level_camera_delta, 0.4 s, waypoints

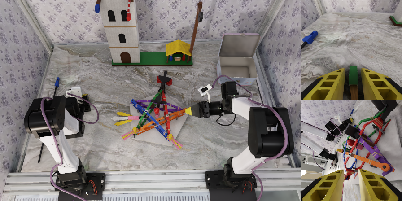R 144 844 419, -95 29 7, 29 82 49, 23. L -362 934 545, -13 41 90, 99 0 15, 25. Camera 953, -2 87 49, 100 2 0

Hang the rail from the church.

L500446501501500500501
